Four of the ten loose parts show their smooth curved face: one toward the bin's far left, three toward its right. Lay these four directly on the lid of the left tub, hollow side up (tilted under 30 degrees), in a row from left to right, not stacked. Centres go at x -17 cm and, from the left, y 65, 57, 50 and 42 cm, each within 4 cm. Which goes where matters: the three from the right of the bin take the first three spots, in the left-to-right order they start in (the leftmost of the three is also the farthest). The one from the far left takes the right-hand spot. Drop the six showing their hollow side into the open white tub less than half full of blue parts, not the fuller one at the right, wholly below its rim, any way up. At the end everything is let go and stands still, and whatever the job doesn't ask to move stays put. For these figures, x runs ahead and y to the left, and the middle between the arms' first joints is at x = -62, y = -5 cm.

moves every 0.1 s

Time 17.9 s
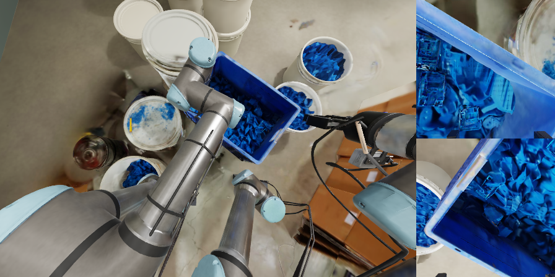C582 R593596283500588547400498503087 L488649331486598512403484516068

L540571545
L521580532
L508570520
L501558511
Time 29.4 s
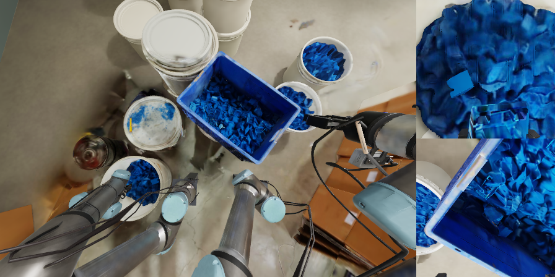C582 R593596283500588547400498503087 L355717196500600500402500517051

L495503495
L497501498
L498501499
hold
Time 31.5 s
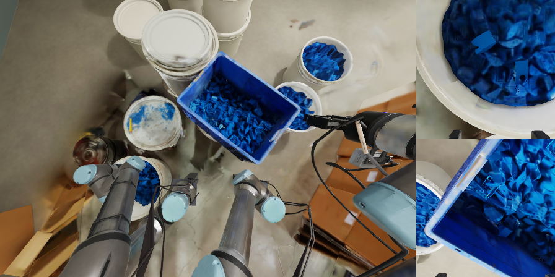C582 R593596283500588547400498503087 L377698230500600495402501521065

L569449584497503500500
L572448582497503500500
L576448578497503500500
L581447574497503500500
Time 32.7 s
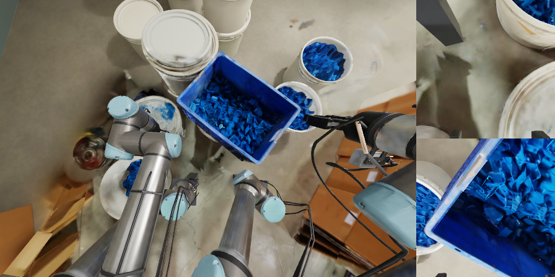C582 R593596283500588547400498503087 L437661279500599487404503528065

L601455550497503500500
L603460550496503500500
L604464551496503500500
L606470552496503500500
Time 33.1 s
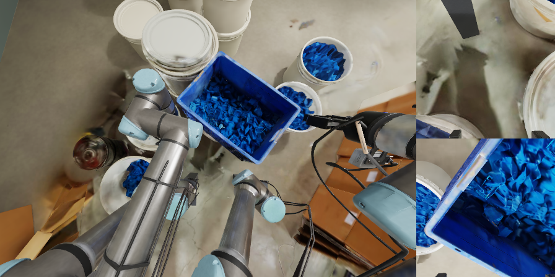C582 R593596283500588547400498503087 L461651291499599484405504530065

L607475552496503500500
L608484552497503500500
L609492552497503500500
L601516546497503500500
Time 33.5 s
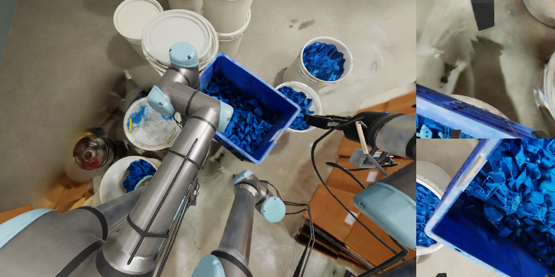C582 R593596283500588547400498503087 L486646304499598482405505532065

L593538539497502500500
L568559524
L545573511
L526567502
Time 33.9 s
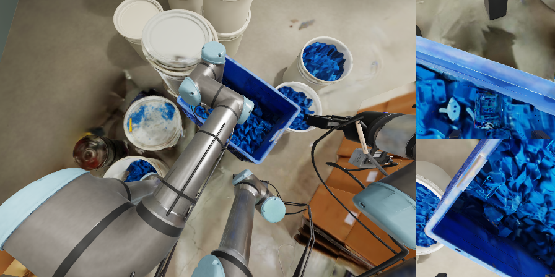C582 R593596283500588547400498503087 L504657312499598480406506533065

L512558496
L506539495
L502525496
L501514497
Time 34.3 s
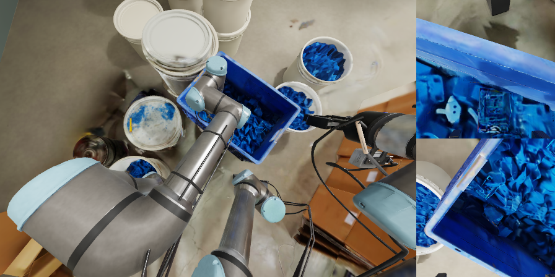C582 R593596283500588547400498503087 L506668311499598479406506533065

L501508498
L500504499
L500503499
hold
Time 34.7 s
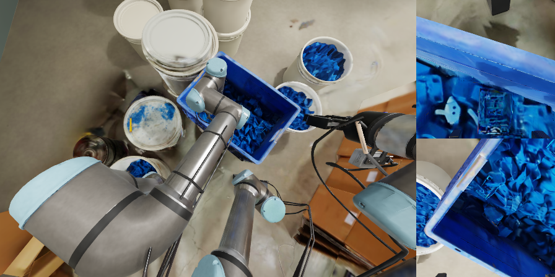C582 R593596283500588547400498503087 L506669311499598479406506533065

hold
hold
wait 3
L501504499
L501509498501501501500
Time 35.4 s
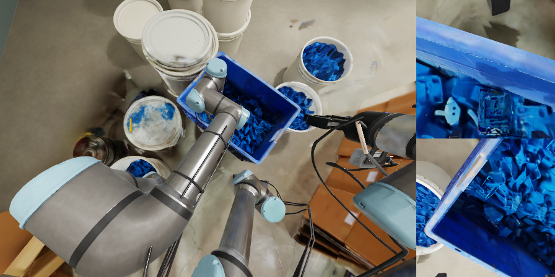C582 R593596283500588547400498503087 L506670310499598479406506533065

L501524494501501503500
L500538491502502505500
L499549489502501505500
L498556487502501505500
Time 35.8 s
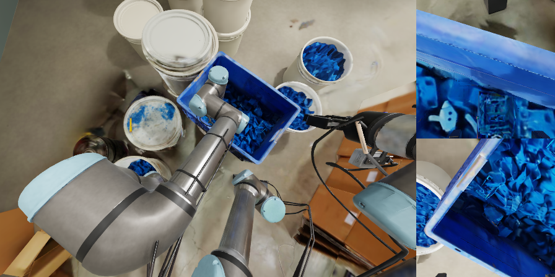C582 R593596283500588547400498503087 L507678308496598480406503535065

L498550489501501503500
L497542491
L498528494
L498517497
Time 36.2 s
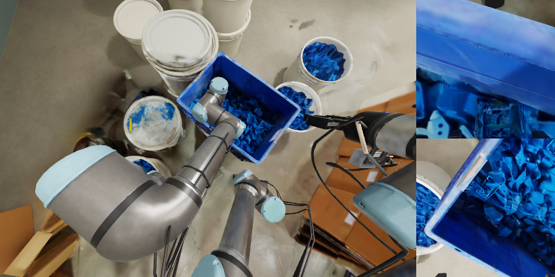C582 R593596283500588547400498503087 L506688306494598481406501535065

L499509498
L499504499
L499502500
hold
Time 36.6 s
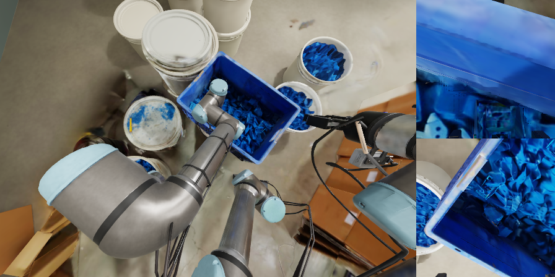C582 R593596283500588547400498503087 L506690306493598481406501535065

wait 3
L500501500
L500503500
L500504499
L500506499
L500506499
L500506499
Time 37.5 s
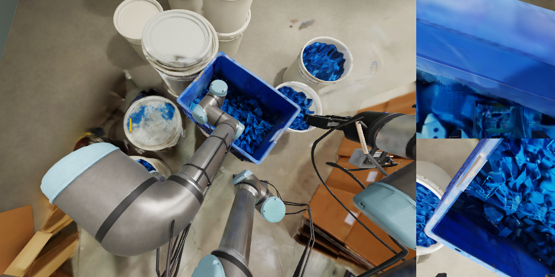C582 R593596283500588547400498503087 L506691306493598481406500535065

L500506499
L500506498
L500507498
L500507498
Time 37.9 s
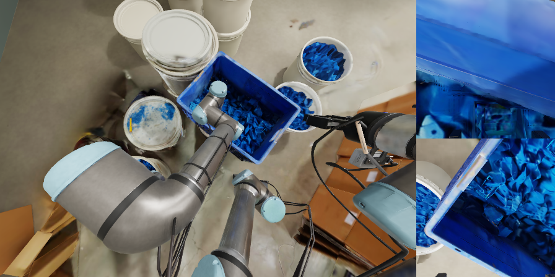C582 R593596283500588547400498503087 L506693305493598481406500535065

L500507498
L500507498
L500506499
L500506499
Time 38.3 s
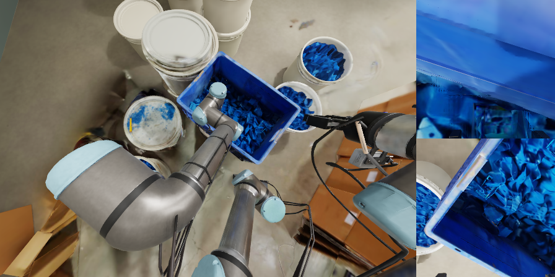C582 R593596283500588547400498503087 L506694305493598481406500535065

L500506499
L500506499
L500505499
L501503499
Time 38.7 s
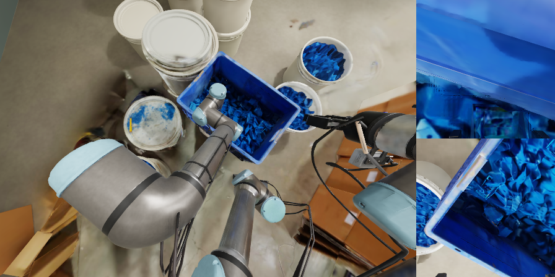C582 R593596283500588547400498503087 L505696305493598481406500535065

L501502499
hold
L501500499500500500470
L501500500500500500470
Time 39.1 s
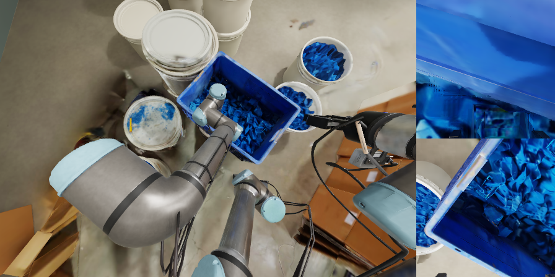C582 R593596283500588547400498503087 L506696305493598481406500535065

L500499500500500500470
hold
L500499500500500500479
L500499500500500500484
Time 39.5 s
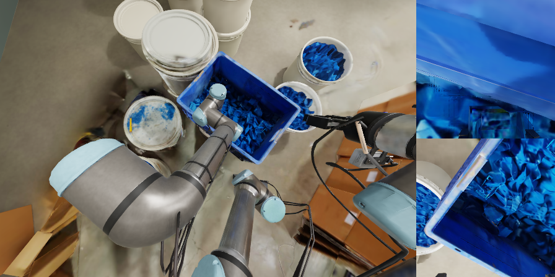C582 R593596283500588547400498503087 L506696305493598481406500535050

L500499500500500500485
L500499500500500500485
L500492501
L501484502
L502463506
L504443509
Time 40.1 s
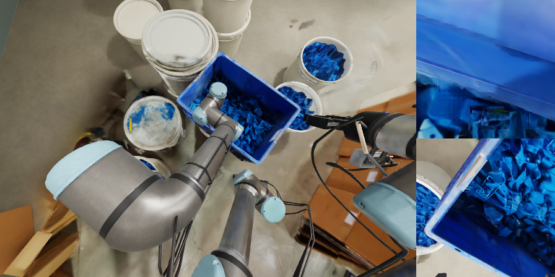C582 R593596283500588547400498503087 L506692305493598481406500535050

L504419512
L504401514
L495390511
L486384507
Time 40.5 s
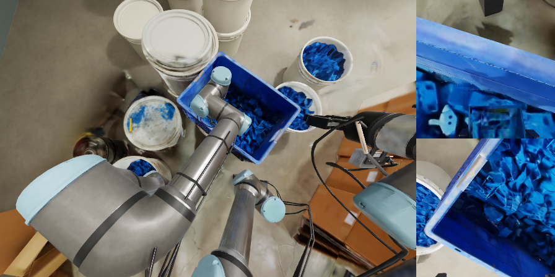C582 R593596283500588547400498503087 L507671308493598481406500535050

L462397494502500500490
L440412481503500499490
L419441468503500499490
L404466459504500499490
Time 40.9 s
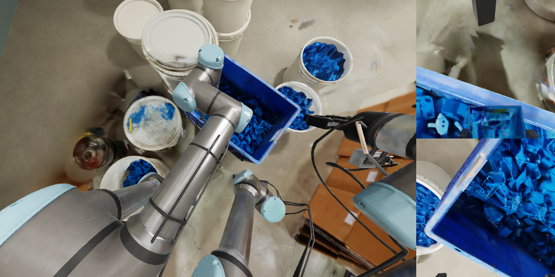C582 R593596283500588547400498503087 L494649305494598483406500535050

L396491452503500499490
L392507449503500499490
L392520448503500499490
L392529447503500499490
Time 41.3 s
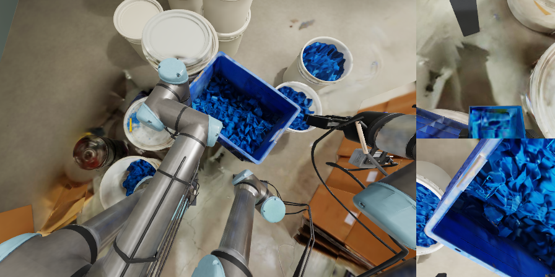C582 R593596283500588547400498503087 L469649293495599485406500535050

L393536448504500499490
L395542448504500499490
L396546448504500499490
L397549449503500499490
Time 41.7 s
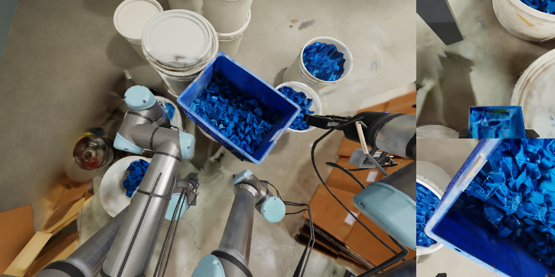C582 R593596283500588547400498503087 L444659281496599488406500535050

L398551448503500499490
L399552448503500499490
L401553445503500499490
L403553442503500499490
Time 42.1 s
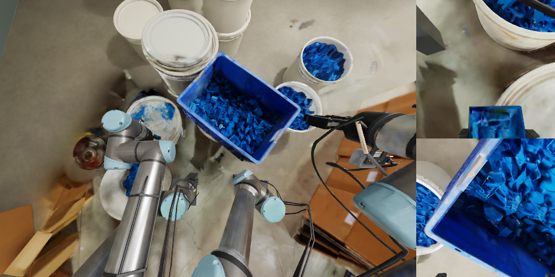C582 R593596283500588547400498503087 L419671269497599490406500535050

L407554436503500499490
L410554431503500499490
L415554425503500499490
L420554420503500499490
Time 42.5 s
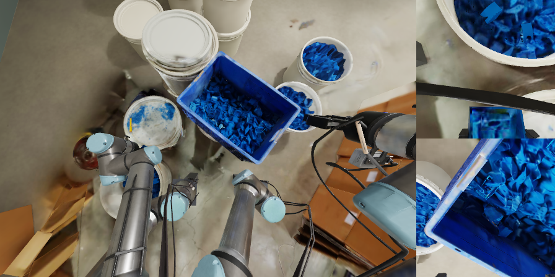C582 R593596283500588547400498503087 L397684253498600493406500535050

L425554415503500499490
L429553411503500499490
L432553408503500499490
L435553407503500499490
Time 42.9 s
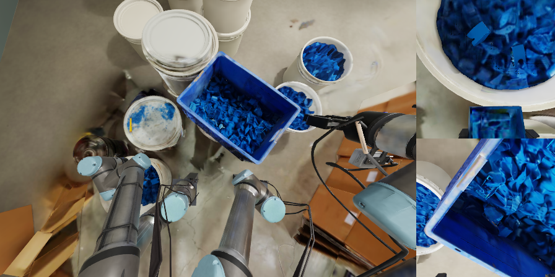C582 R593596283500588547400498503087 L381695236498600495406500535050

L436553406504500499490
L437553406504500499490
L441550411503499499490
L443546417503499499490
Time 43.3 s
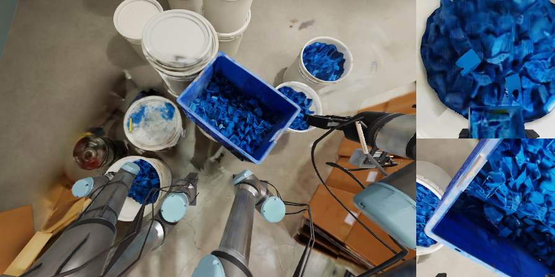C582 R593596283500588547400498503087 L364709211500600498406500535050

L454537433
L464529448
L477519466
L486512480
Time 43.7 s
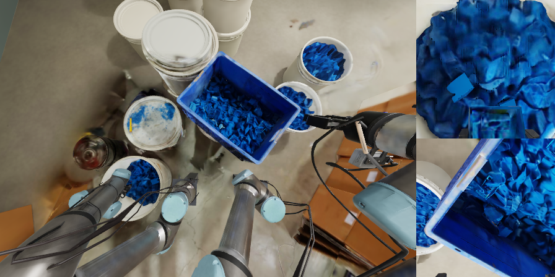C582 R593596283500588547400498503087 L355716197500600499406501535050

L492506489
L496503495
L497501498
L498501499
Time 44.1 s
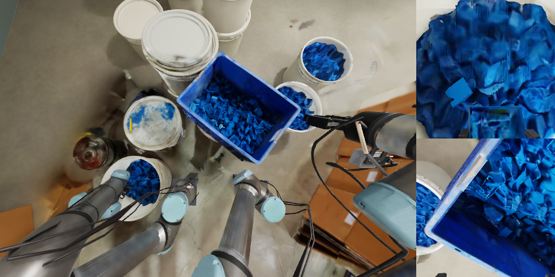C582 R593596283500588547400498503087 L354718195500600499406501535050

hold
hold
hold
hold
L501499500501500500516
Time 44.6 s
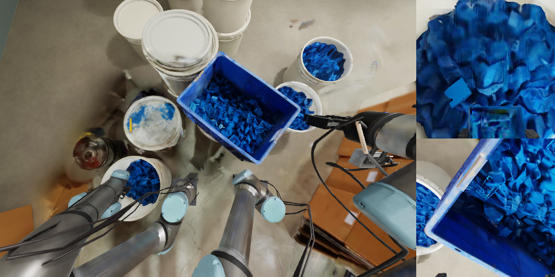C582 R593596283500588547400498503087 L354718195500600500406500535050

L501499500501500500516
L504496506500500500516
L508493511500500500516
L519484527500500500515
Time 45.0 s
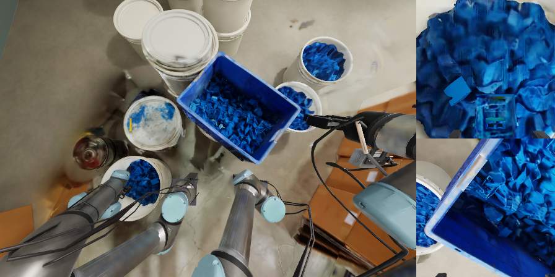C582 R593596283500588547400498503087 L354717197500600500406500535066

L530477541
L542466558
L551459571500499500500
L558453580
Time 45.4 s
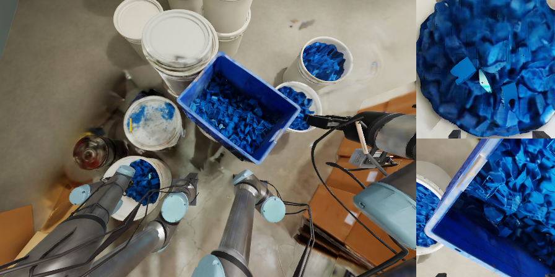C582 R593596283500588547400498503087 L362709209500600500406500534066

L562450585
L565449587500498500500
L566448587
L569448586
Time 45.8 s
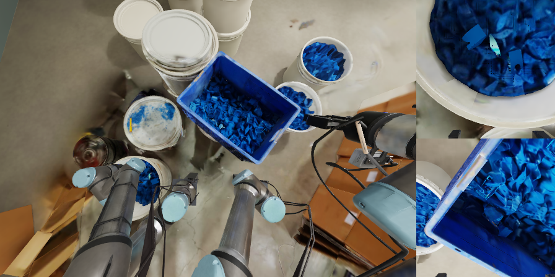C582 R593596283500588547400498503087 L377697231500600501406500533066

L570447584
L574447582499498500500
L576446579
L581446575
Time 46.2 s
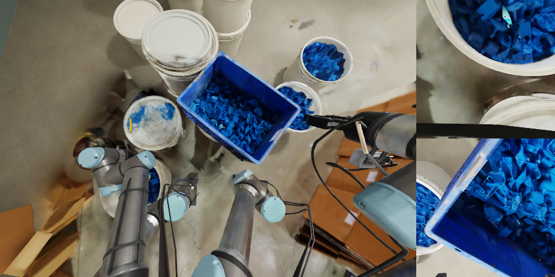C582 R593596283500588547400498503087 L394685251500600500405500532066

L584445571
L588445566500499500500
L591445563
L593445559500498500500
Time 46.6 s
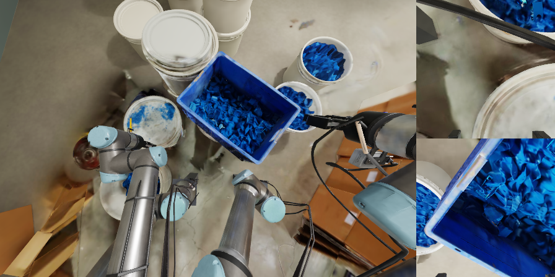C582 R593596283500588547400498503087 L414672268500600500405500531066

L595446557
L596448557
L597449556
L599453557500499500500
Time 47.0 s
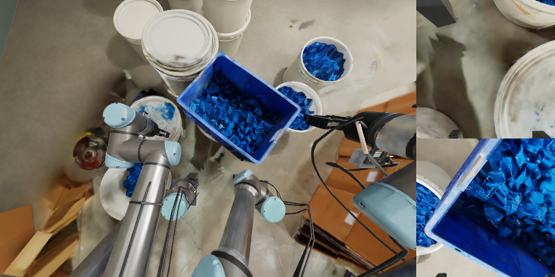C582 R593596283500588547400498503087 L437659282500600500405500530066

L600457557
L602463558500498500500
L603468559
L605475560
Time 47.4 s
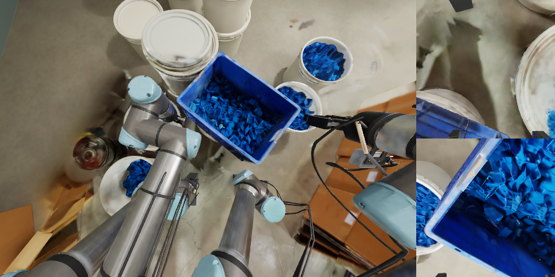C582 R593596283500588547400498503087 L461650296500600500404500529066

L606481561
L606489561500498501500
L607495561
L601515558
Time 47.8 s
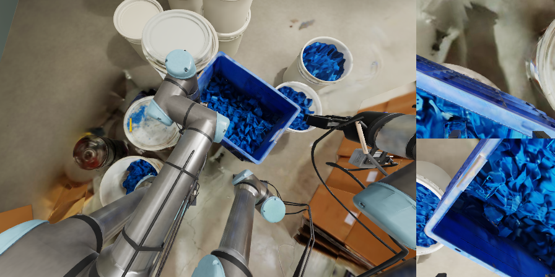C582 R593596283500588547400498503087 L486646311500600500404500527066

L594533555
L570554541
L547570527
L527566515
